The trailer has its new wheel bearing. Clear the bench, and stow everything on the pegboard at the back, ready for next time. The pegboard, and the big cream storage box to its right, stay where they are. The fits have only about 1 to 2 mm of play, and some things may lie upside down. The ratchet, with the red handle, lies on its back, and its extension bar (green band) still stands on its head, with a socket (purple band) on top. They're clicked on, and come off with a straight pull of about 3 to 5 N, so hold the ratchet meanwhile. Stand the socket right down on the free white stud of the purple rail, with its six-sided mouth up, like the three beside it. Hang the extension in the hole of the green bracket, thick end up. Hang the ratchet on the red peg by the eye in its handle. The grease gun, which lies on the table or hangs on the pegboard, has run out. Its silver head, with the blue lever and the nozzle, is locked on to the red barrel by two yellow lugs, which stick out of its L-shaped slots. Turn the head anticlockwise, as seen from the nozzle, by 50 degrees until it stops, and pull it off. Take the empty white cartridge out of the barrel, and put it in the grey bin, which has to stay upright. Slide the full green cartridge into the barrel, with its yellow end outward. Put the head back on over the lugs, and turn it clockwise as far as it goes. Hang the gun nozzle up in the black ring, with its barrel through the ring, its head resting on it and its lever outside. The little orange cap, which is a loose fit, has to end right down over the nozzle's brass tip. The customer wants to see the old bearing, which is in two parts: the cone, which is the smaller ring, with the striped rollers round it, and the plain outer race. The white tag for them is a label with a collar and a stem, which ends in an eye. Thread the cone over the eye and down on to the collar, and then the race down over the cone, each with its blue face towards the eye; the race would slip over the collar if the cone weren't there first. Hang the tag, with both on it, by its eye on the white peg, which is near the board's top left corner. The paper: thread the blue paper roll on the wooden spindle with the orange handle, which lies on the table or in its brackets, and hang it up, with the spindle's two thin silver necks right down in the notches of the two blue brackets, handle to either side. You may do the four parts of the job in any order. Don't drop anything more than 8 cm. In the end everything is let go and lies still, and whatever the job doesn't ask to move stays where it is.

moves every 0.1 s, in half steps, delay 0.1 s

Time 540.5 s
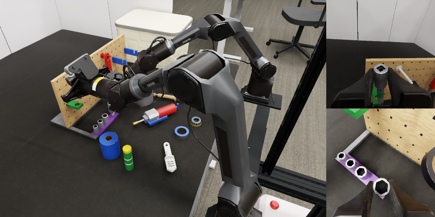C539 R452648429439578487479500598026 L432602410423516561560487579022

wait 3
R502502500
R502504500
R502506500
R502508500
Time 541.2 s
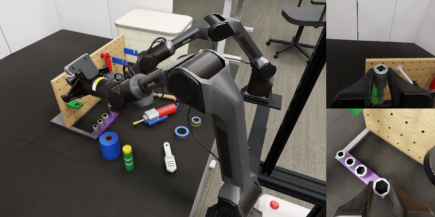C539 R452649429440579487480501598026 L432602410423516561560487579022

R500508500
R500508500498500499490
R500504500
hold
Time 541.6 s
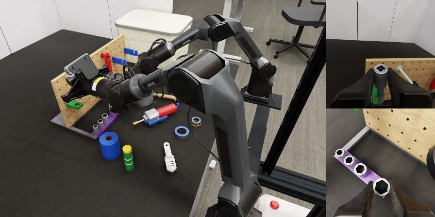C539 R453650429440579487480501598026 L432602410423516561560487579022

hold
hold
R499502502
R499504502
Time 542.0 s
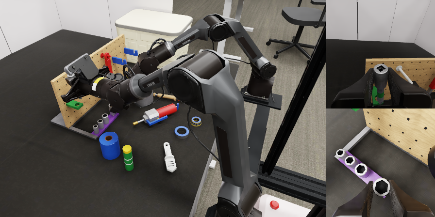C539 R453650429440579486480501598026 L432602410423516561560487579022

R499506504
R499510504
R499514504
R499518504
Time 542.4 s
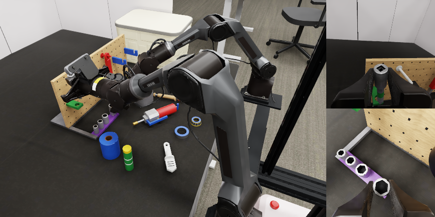C539 R452650429439578486479502598026 L432602410423516561560487579022

R500520502
R503522503
R503522503
R505522503
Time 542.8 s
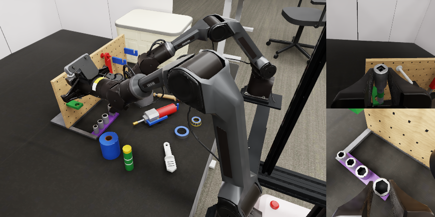C539 R452650428438577486479502598026 L432602410423516561560487579022

R507522504
R507522504
R507522504
R507520502
R507520504
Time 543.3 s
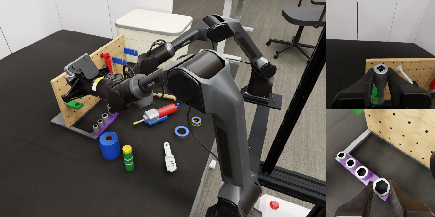C539 R452650428438577486479502598026 L432602410423516561560487579022

R507518504
R505510503
R505504503501500498490
R504492501
R504482501
R506480501
R509476502501502496490
R506476501
R504478501
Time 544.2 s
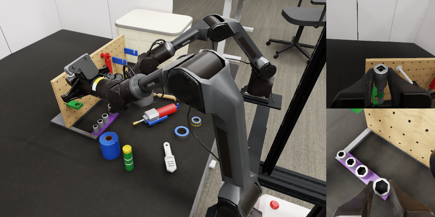C539 R452650429439578486480502598026 L432602410423516561560487579022

R502478501
R500476502
R500476502
R500478502
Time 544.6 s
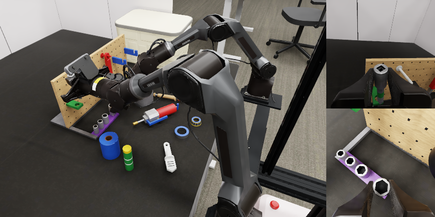C539 R453650429440579486480502598026 L432602410423516561560487579022

R498478500
R496478499
R493480498
R491480498
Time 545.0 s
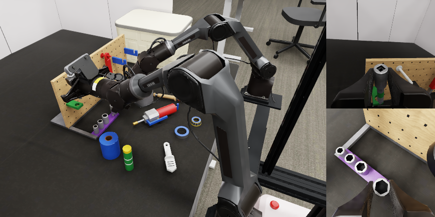C539 R454649429442580487480501598026 L432602410423516561560487579022

R491484498
R492488500
R494492499
R496496499
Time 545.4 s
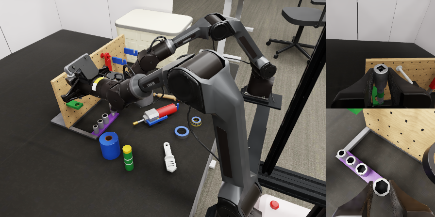C539 R453648429441579487480501598026 L432602410423516561560487579022

R498496499
hold
hold
hold
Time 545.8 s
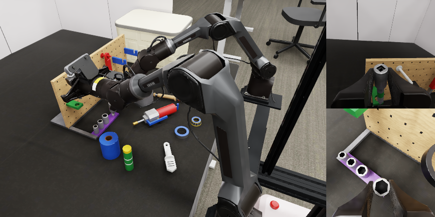C539 R453647429440579487480501598026 L432602410423516561560487579022

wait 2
R500506500
R500510502
R500516502
R502522501
R504524501
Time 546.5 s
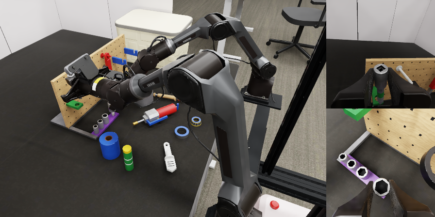C539 R452646429438578486480501598026 L432602410423516561560487579022

R506528501
R508528500
R508528500502498493490
R508526500502500493490
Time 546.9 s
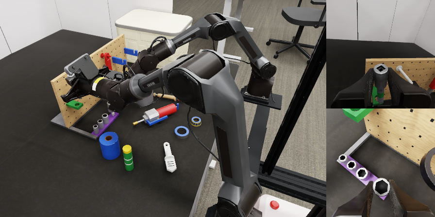C539 R452647429438577486480501598026 L432602410423516561560487579022

R508526500
R509522502
R507518502
R507512502
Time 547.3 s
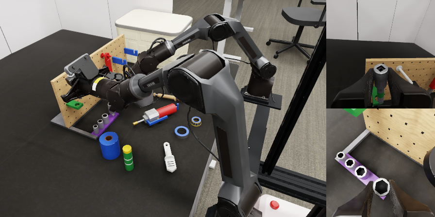C539 R452649429439578487480501598026 L432602410423516561560487579022

R504508501
R502506501
hold
hold
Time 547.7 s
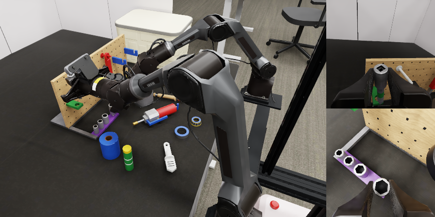C539 R453650429440579487480501598026 L432602410423516561560487579022

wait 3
R500504500
R500508500
R500512500
R500514502
R500518500
R502518500
R502516500
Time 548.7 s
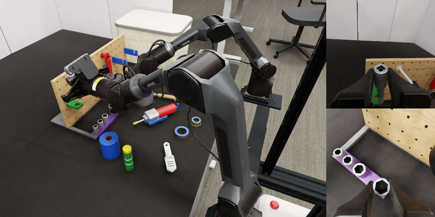C539 R452652429440579487480501598026 L432602410423516561560487579022

R502510500
R502508500
R502506500
R502506500
R500506500
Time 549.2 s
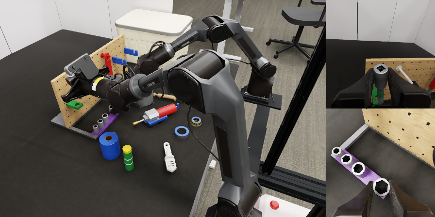C539 R452652429440579487480501598026 L432602410423516561560487579022

R500504502
hold
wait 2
R502502500498500500514 L496502507497502503490
R502502500498500500508 L489504515493504506490
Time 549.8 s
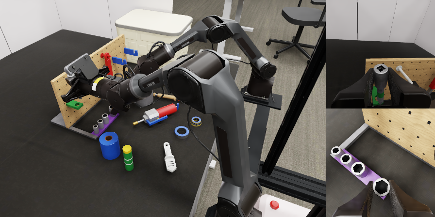C539 R452653429440579487480501598027 L432602410423516561560487579022

R502500500498500500505 L480512528486506512490
R496494499 L472522538481510515490
R494492499 L479534532482508513490
R494492499 L487540522487506507490
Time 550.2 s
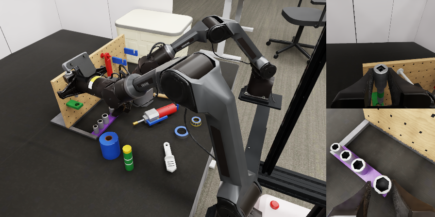C539 R453654429441579487480502598033 L428604415424515564564496577022

R500484502 L494536510493502504490
R509474504 L497526505
R522458507 L499510502
R533444510
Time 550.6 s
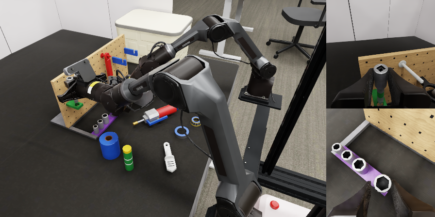C539 R456651430441579487480502598033 L427610416425517564564499577022

R531446509
R525456508
R514474505
R509486502
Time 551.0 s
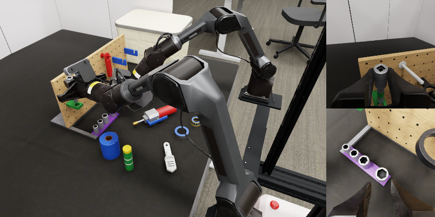C539 R459645431440579486480502598033 L427609416424515564564500576022

R505492503
R502494501
R502492501
R502492501
